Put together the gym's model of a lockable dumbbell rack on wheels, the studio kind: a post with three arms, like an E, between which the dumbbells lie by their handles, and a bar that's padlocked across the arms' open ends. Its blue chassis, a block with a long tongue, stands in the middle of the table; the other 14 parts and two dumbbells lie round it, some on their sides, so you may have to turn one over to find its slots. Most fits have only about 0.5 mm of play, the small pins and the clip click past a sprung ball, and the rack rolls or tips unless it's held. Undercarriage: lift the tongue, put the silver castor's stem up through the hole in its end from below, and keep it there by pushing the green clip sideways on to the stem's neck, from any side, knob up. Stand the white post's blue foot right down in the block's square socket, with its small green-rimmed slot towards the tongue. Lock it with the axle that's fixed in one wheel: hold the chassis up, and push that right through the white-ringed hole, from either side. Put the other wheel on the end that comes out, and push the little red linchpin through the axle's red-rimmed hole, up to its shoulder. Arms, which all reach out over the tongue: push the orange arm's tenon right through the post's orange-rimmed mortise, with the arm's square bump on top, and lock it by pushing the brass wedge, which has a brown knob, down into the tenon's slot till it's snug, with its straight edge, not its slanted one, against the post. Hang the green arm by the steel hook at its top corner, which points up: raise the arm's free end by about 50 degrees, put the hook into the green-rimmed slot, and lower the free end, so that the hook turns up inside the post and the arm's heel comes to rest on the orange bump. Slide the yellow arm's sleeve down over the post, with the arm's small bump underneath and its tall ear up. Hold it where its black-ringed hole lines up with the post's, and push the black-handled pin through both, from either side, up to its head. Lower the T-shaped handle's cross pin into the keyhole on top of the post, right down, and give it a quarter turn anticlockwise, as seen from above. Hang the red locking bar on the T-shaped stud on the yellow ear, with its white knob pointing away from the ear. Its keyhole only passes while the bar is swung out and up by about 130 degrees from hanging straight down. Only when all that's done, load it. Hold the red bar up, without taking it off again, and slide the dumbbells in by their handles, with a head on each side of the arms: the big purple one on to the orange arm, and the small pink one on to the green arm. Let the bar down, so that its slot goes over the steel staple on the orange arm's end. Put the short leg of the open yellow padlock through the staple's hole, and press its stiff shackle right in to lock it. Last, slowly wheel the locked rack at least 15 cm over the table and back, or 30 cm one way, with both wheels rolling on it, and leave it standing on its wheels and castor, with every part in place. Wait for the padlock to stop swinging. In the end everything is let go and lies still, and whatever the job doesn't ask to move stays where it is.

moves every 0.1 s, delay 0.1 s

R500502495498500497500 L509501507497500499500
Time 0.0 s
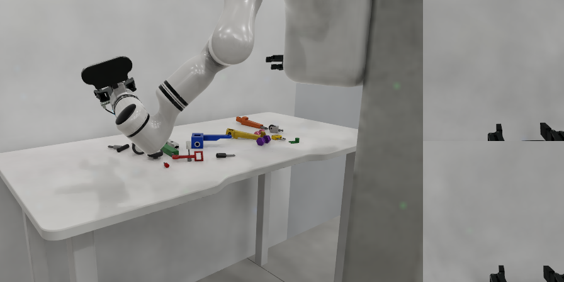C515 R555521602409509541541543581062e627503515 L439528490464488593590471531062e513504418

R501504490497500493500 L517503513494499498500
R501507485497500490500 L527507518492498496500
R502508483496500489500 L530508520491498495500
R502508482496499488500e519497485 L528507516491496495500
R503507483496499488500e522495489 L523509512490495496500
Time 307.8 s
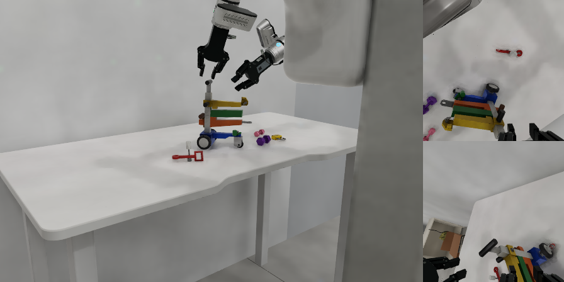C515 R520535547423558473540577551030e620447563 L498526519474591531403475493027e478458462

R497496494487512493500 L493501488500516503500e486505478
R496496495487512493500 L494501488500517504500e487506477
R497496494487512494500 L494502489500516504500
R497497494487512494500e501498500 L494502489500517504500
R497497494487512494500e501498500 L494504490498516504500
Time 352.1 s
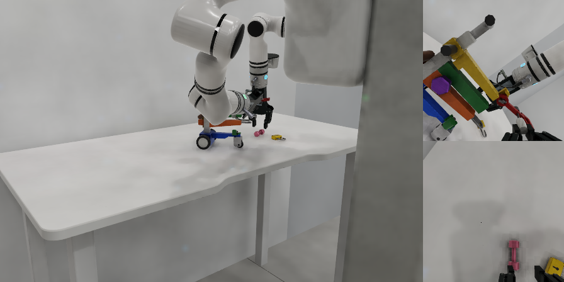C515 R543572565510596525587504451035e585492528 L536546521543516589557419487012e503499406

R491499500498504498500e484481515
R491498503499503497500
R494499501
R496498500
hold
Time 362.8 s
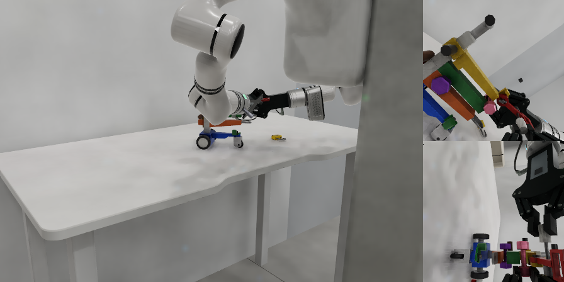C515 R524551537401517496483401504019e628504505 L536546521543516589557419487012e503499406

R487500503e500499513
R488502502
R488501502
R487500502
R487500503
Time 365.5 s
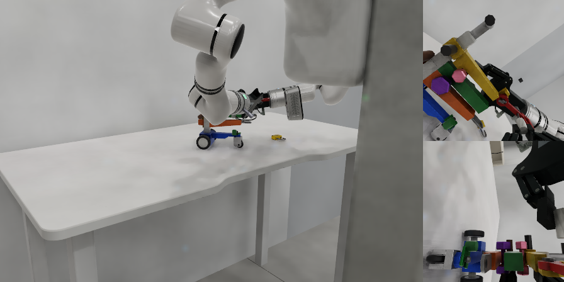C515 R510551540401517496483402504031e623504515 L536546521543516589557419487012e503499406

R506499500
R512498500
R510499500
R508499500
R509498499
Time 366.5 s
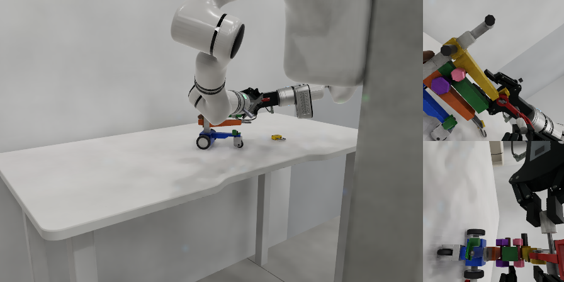C515 R517550540401517496483402504031e629502516 L536546521543516589557419487012e503499406

R505498500
R502499499
hold
hold
hold
R504497501502498498512 L500501500501500503490
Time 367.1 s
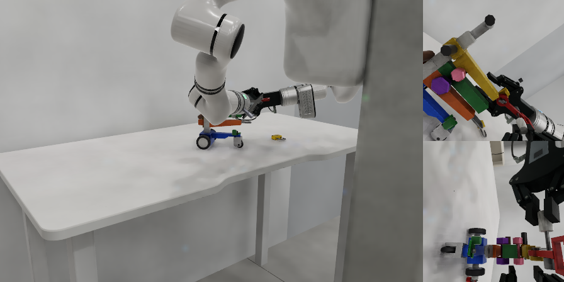C515 R519550540401517496483402504031e632501516 L536546521543516589557419487012e503499405

R509494503505497497512 L500503500502500507490
R517491507511495494508 L500504500503500511490
R521489507513493492500 L499505500504500515490
R523487509515492491500 L498506501504500516490
R524488509515492492500 L498507501504499516490
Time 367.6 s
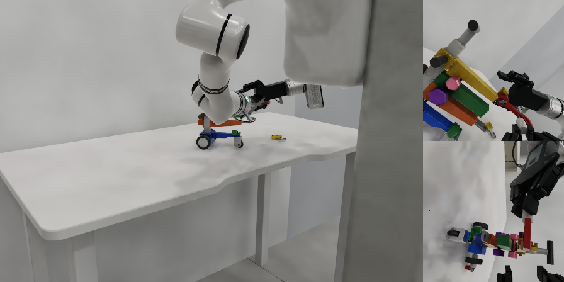C515 R525545542404526491475404488042e641496521 L535548521540519589571432482012e506499404

R524489509515492492500 L498506501504499516490
R524490509514492491500 L498506500504499516490
R525498511514494490500 L497506500504499516490
R526507514514496489500 L497506501503499516490
R528516515513499488500 L497505501504500516490
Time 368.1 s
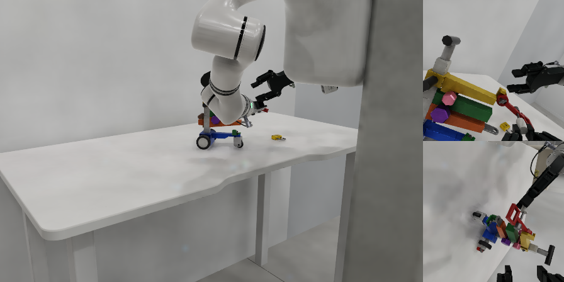C515 R537541547411544488464415462042e652483530 L534551521533524591588458479012e512500402

R529519516513500487500 L497505501504500515490
R519513510508500492500 L498504500502499508490
R518512511508500492500 L498503501502499509490
R523517513510500489500 L496504501503500514490
R518512511508499492500 L497503501502500509490
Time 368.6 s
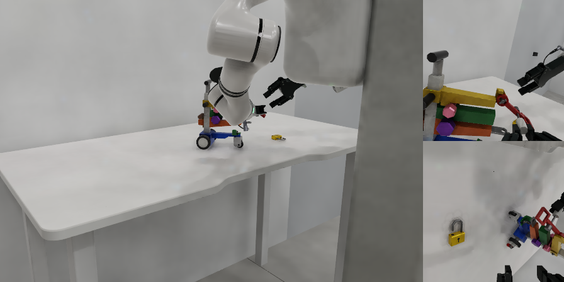C515 R549549554421561497449431449042e657473534 L533553521527526593596482477012e517501401

R517511510508499492500 L497503501502499509490
R523516513510500488500 L496504501504499514490
R517511511509498491500 L498503501502499509490
R515509511509496492500 L497502501502500508490e504501500
R522515514509498489500 L495502501504500513490e507501501
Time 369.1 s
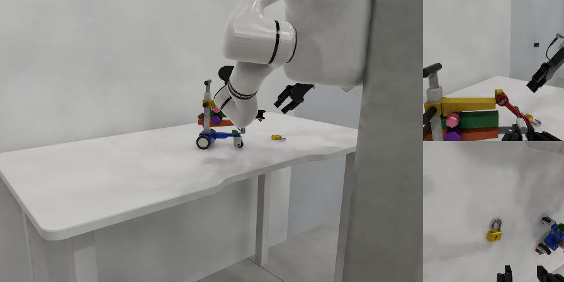C515 R559556559432573506439448441042e657464541 L531555522522526594597502477012e523502401

R516511510509497491500 L497502501502499508490
R516512510508497490500 L497502501502499508490
R521516512509498488500 L495502501504500514490
R514517507507500485500 L495503501504499516490
R500514498503503485500 L495502502504499515490
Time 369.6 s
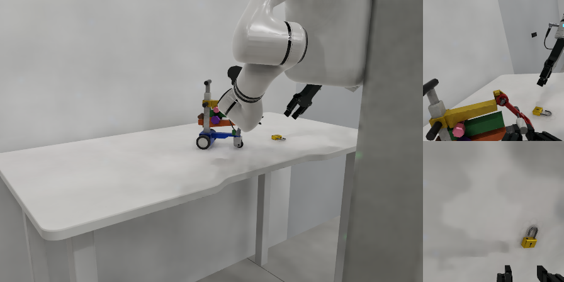C515 R571566566452586517430474434042e654468540 L528556522515525596593530478012e528503403

R483508491501504486500 L495502502504500515490e508501505
R478506488500505486500 L495501502504500514490e505501504
R480502490500503492500 L497500501502499508490
R484502492500502494500 L497499502502499506490
R489505493499504492500 L496500501502500508490
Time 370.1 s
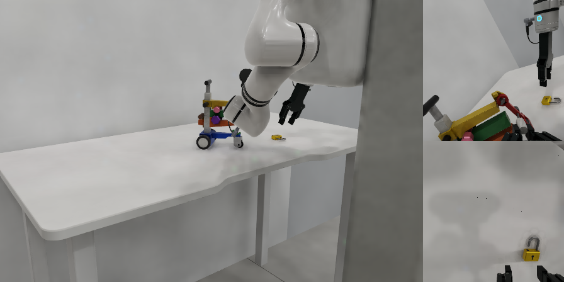C515 R565569561470593520421488440042e641480543 L526556523510522597585550480012e532503405

R486503492499503493500 L497500501502500508490
R488503494500502494500 L498500501502500506490
R492502496500501496500 L499500500501500503490e493500499
R494501497500501497500 L498500500502500505490e492500499
R495502497500502497500 L496501500502500508490
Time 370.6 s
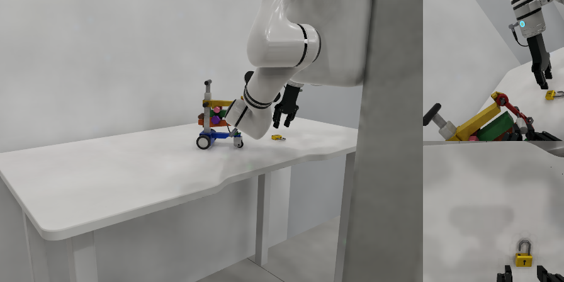C515 R560571558482596520417496444043e627485545 L525556523507520598577561482012e533503406

R493503496500502497500 L496500501502499508490
R494502497500502497500 L498498502502499507490
R496501499 L498500501502500507490e497501502
R498500500e496504497 L497500501502500507490e494501502
Re499504497 L498500501501500504490
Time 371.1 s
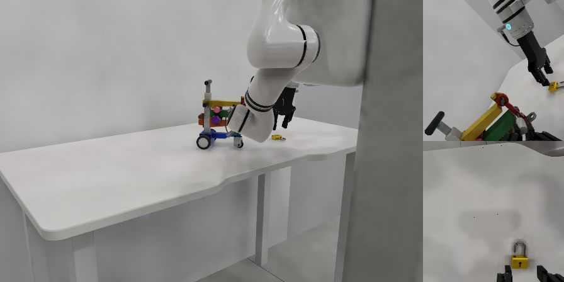C515 R558571557486597520416499446042e622486545 L523557524504518598568572485012e533504407

hold
hold
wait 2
R498507502
R497513504500499499500
R496514503
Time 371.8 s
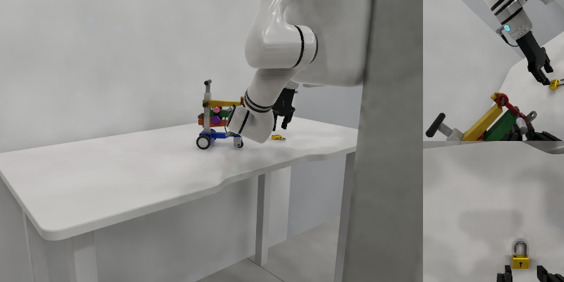C515 R558574558487597520416500446043e621487544 L523557524503517598566573485012e532504408

R496508501
R497507501
R498507501
R499507501
R498507501
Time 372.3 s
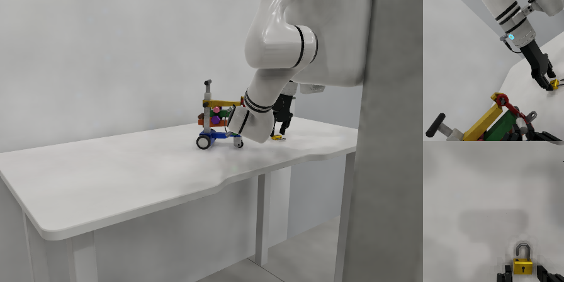C515 R557578559487597520416500446043e619489543 L523557524503517598566573485012e532504408

R499506501
R499505500e500505494
R499505500e500505494
R500504500
hold
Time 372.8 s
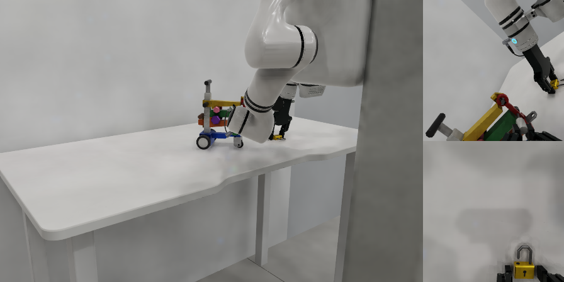C515 R557580559487597520416500446042e619490542 L523557524503517598566573485012e532504408

R499500500501500501460
R499500500500500501460
R499500498500499500470
R500500499500500500473
R500500500500500500473
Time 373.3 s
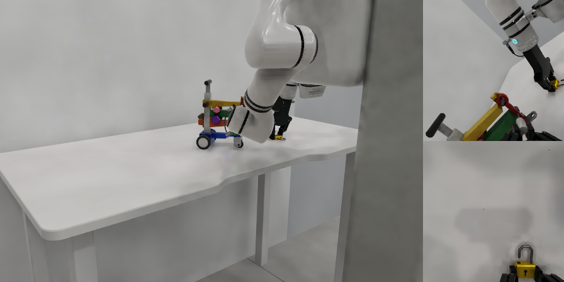C515 R556581559486597521416500445028e619490542 L523557524503517598566573485012e532504408

R500500500500500500473
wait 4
L500500500500500500514
L500500500500500500514
L500500500500500500512
hold
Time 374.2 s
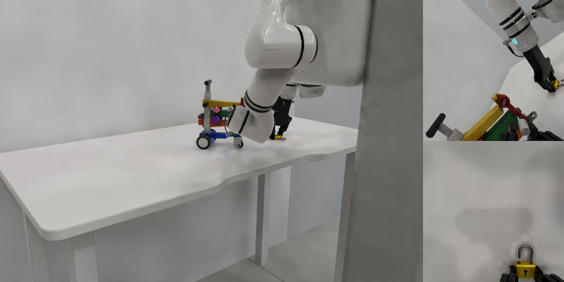C515 R556581559486597521416500445028e619490542 L523556524503517598566573485025e532504407

hold
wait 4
L500499497
L500499494
L498499486
L498499481
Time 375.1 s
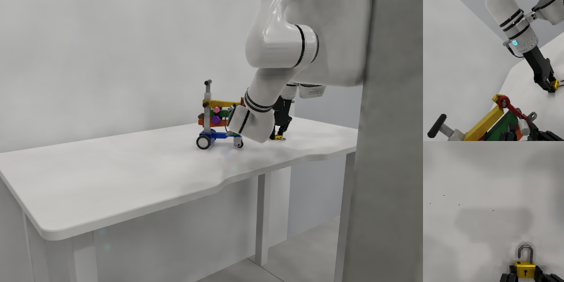C515 R556581559486597521416500445028e619490542 L523556522504517599566573485025e532503406

R500497500 L493498479498502498474
R500494500 L489498479496504497474e471491474
R500485500500501501490 L478499484491508497486e447487476
R500477501500502502490 L471499490488511495500
R503480497497506505490 L467497493488512497500
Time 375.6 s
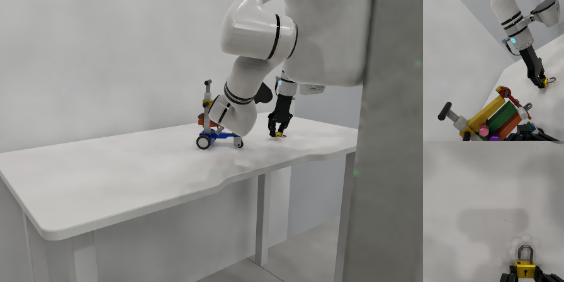C515 R556577558486597520416499446028e621490542 L518554514513524596571566474000e518499397

R506486494495510509490 L468498493487513496500
R509492492493513510490e531507483 L466497494487512496500
R509494491492514511490e531508478 L465496495488512497500
R508494489491514511490 L466495495487512497500
R508494490491514511490 L466494496487512496500
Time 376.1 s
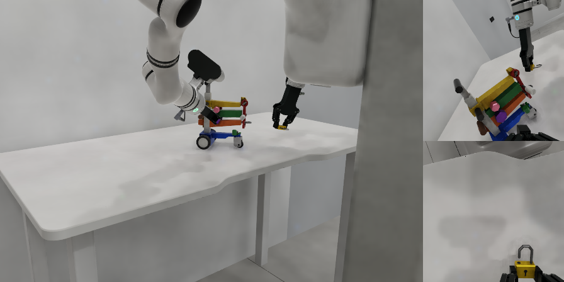C515 R559571554473595513409479464028e633490536 L503553511536543583569548446000e484484403

R509494492491514510490 L475492500488512499500
R510494491490514510490 L484490504488512501500
R509494491490513510490 L505487511491512505500
R508495492490513509490e521500475 L519486517493512510500e485472525
R506496496494509506490e512501482 L520489512496509507500
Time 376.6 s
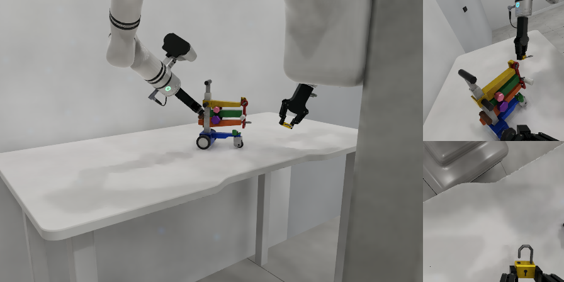C515 R563568549458591505409459492028e646490527 L497550512550559564557533425000e469468420

R504496495494508506490 L516490513497508508500
R505495493491509507490 L521490514494509509500
R507496495492508505490 L520486515497510508500
R507497496493508505490 L519488516497510508500
R506496494491510506490 L524489515494510508500
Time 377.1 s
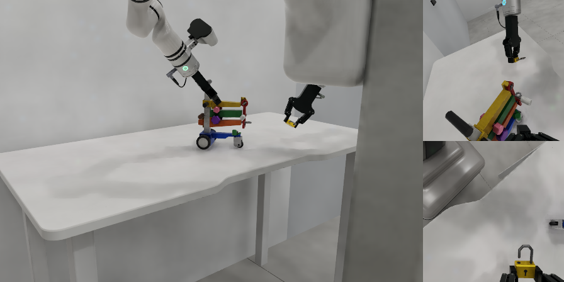C515 R565566545449586499414449511028e652489519 L508545519551570550540532414000e465456434

R507497496492509504490 L522487516496510507500
R507497496492508504490 L522487516496511507500e509485533
R507496494490509506490 L526488516494512507500e514488537
R507497496491507505490 L524489514497511506500
R503498497492509505490 L524490513496510506500
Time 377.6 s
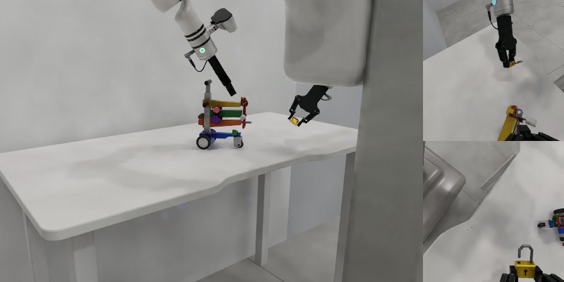C515 R567563541440580493423445532028e656488513 L520539526549580534521527406000e470446453

R499498497491511505490e499505483 L526490514494511507500
R499499496493509504490 L524489514496510505500
R493501498494510505490 L519496508496507508500e519496524
R488502498492514507490 L515501506496504512500e522494523
R485502498491516508490 L512507503499503516500
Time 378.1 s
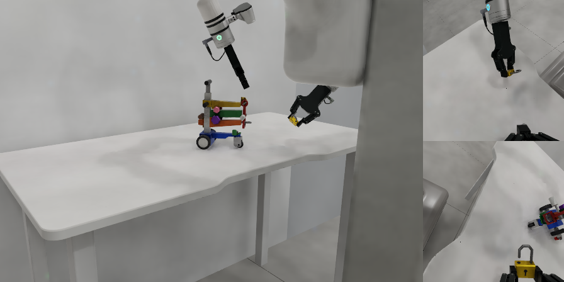C515 R565563539432573494435444552028e655490506 L529536532542589520506520402000e480440468

R485502498491516508490 L505512499500500518500
R485503498490516509490 L503513498500499518500
R485503497489515509490 L504512501501499518500e532490521
R485503498489514509490 L505512500500500519500e534499520
R485502499489514509490 L504514498500500519500
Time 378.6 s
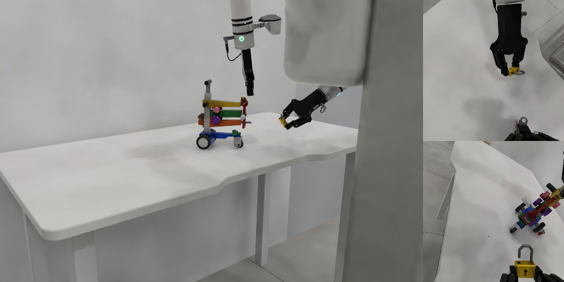C515 R557564537421561502461448576028e650494495 L531542532511597519505519402000e495433479

R485502498488514509490 L504514497500500519500
R485502498489513510490 L503513497499500519500
R485502498488513510490e490504493 L504510499499500515500e532518511
R485503498487513510490e492504496 L503509498500500511500e519522506
R486503497488511510490 L501506497500499505500
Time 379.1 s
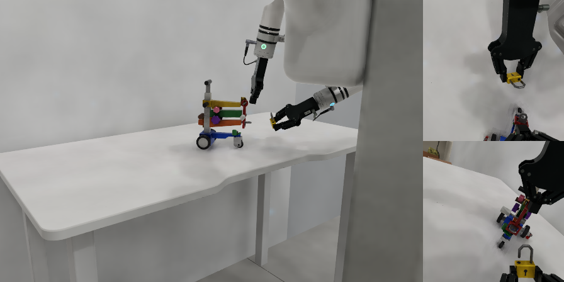C515 R549565536413548510489461592028e643498488 L532548531481596519502519402000e515436487

R485503497487511511490 L501503498
R484501498487510511490 L500499501
R485501498488509510490e489506504 Le490513499
R490500499493506507490e497503507 Le488515498
R493502498493504505490 L499502498
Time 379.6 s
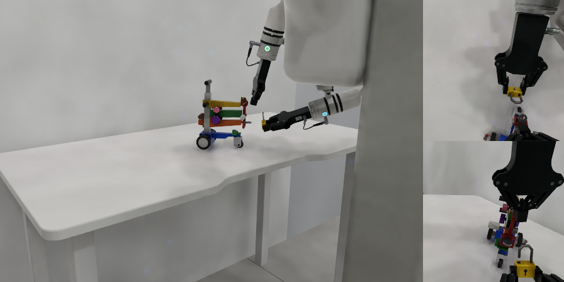C515 R542566535408535517511482598028e637500487 L533549531479596519501520402000e515440487

R493502499493504505490 L501500500
R491501499494504506490 L501499502
R492500499494504506490 Le492512498
R492500499494504506490e496503510 Le492513498
R492500499494503506490e497503512 L498501499
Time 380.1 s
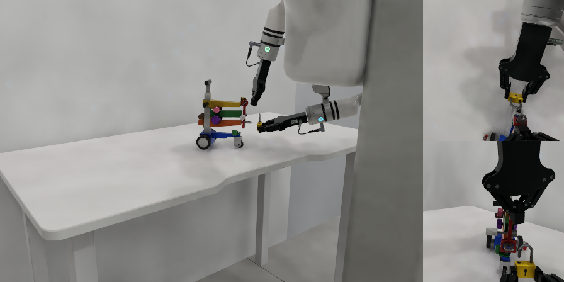C515 R538566534406526521520495598028e633502489 L532549531479596518502519402000e513443487

R496502499495502503490
R498500500
hold
hold
hold
